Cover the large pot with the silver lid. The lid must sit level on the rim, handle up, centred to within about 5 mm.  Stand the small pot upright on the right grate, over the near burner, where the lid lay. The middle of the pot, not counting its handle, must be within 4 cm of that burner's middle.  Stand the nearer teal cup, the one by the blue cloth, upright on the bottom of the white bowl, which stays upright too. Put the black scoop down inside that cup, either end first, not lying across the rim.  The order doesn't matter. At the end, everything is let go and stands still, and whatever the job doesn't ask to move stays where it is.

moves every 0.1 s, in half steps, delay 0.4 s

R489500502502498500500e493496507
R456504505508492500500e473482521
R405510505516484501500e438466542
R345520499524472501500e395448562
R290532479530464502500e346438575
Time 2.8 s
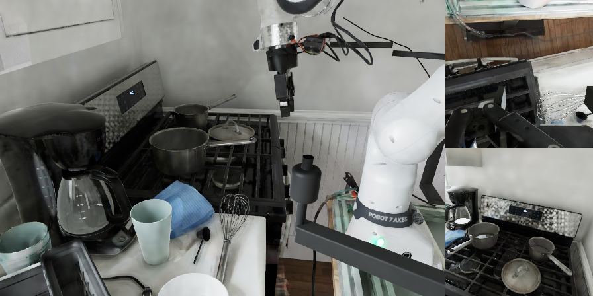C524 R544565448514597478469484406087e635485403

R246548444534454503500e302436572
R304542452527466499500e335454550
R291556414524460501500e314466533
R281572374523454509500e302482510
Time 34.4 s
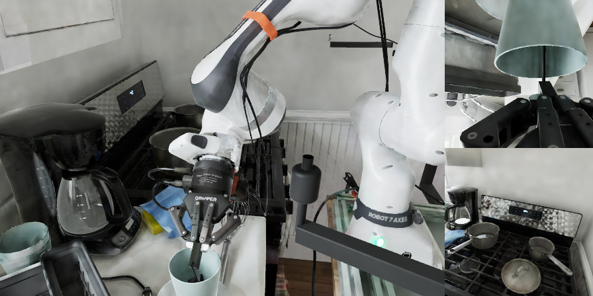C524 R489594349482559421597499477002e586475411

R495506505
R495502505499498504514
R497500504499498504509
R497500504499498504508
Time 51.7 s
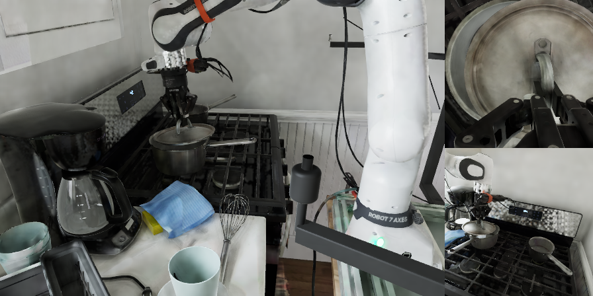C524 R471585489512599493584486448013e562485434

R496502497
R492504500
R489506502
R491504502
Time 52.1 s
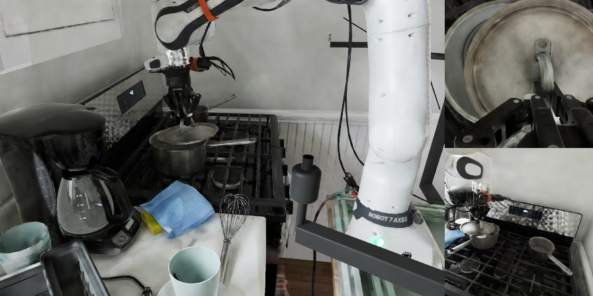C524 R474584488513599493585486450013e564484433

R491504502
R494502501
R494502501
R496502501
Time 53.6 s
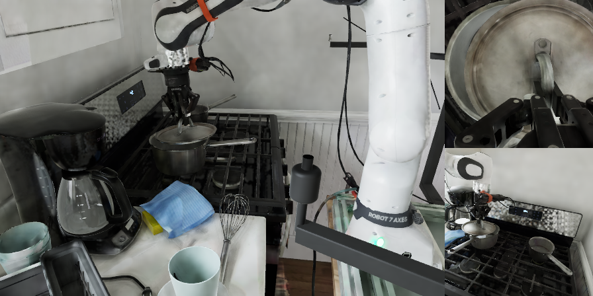C524 R471584490511599494585488450013e562485434

R488508510
R490506508
R490504508
R490504508
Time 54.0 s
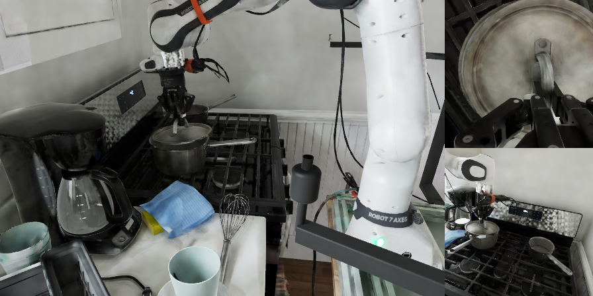C524 R468586492510599494586488450013e559487436

R491504506498500500490
R493504507500500502490
R493504507501500504490
R494504507503500505490
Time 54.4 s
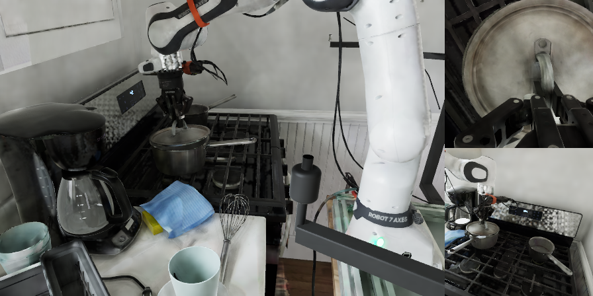C524 R466587493511599494585488450013e558488437

R499506504503500507490
R502508502505500507490
R502508502504500509490
R506508499504500509490
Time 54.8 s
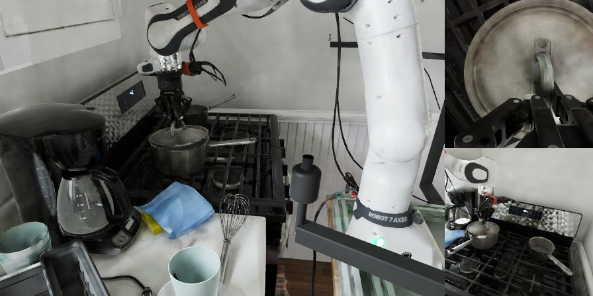C524 R465588493510599494586489450013e557488437

R509506496504500509490
R511506494504500509490
R511508494504500509490
R513508495505500507490
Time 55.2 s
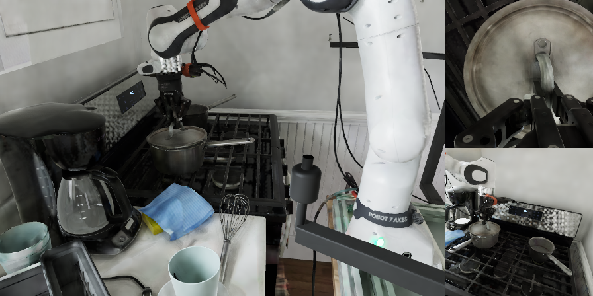C524 R464589494506600496586493449013e558488437

R513508495503500507490
R513506495
R513506495
R513506495502500502522
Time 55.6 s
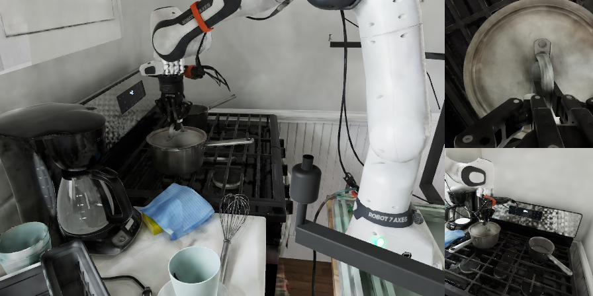C524 R464590494503600498586497449013e560486436

R513506495500500500522
R513506495500500500522
R513504495500500500513
R511500496500500500505
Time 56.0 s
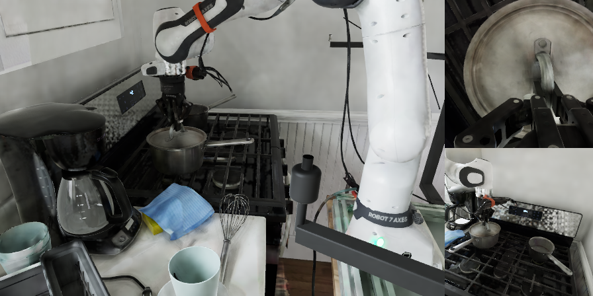C524 R464590494501600499586499449013e561486435

R509498498
R506496499
hold
hold
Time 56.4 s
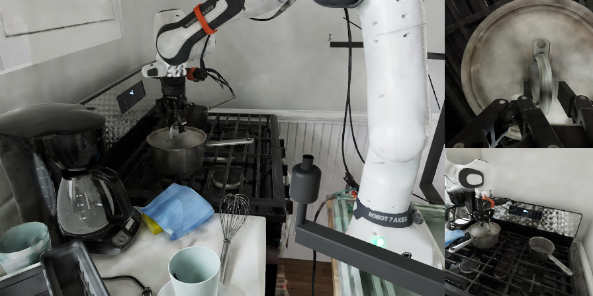C524 R465592493501600499586499449034e561485435

hold
R496502499
R496502499
R496482499500500500508
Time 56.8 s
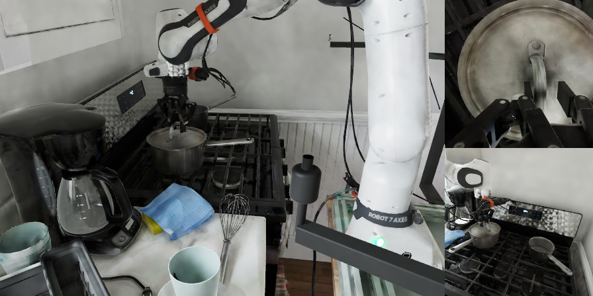C524 R466591493501600499586499449034e562485434

R498462502500500500508
R498432512500500500518
R500406520500500498513
R504408529499500496514
R505422536499500496506
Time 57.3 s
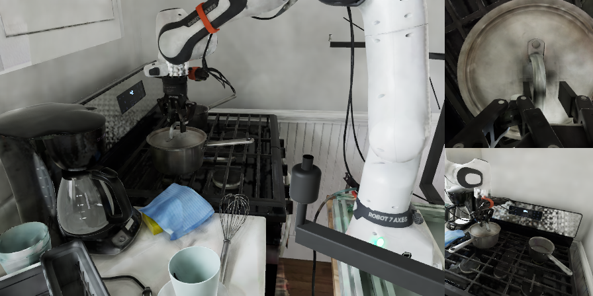C524 R466590493500600499586500449043e563484434

R504454529
R502480519497500495500
R502496509497500493500
R502500502497500493500
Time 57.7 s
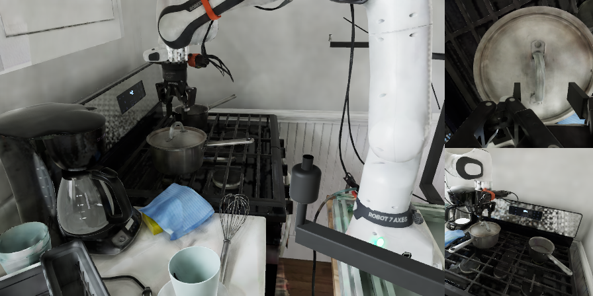C524 R466579496498600500586501449057e565483433

R500500502497500493500
R500500502497500493500
R497500504
R495502505
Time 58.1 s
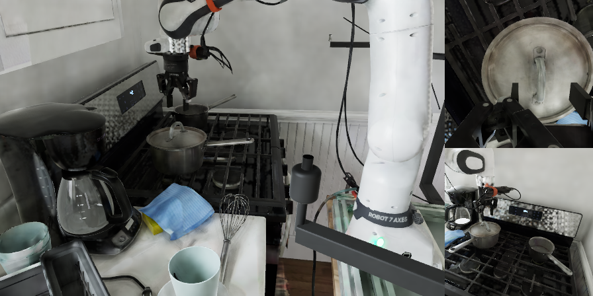C524 R466575498498600500586502449060e565483434

R495502505
R497502504
hold
hold
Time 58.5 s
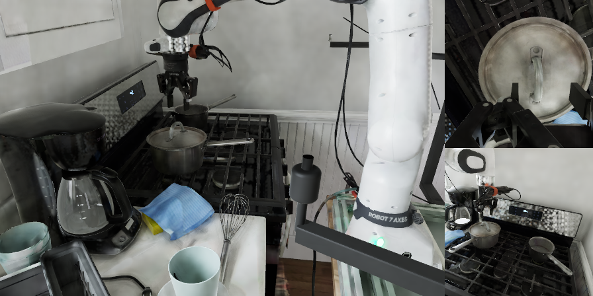C524 R467575498500600499586499449060e565484434

hold
hold
hold
hold
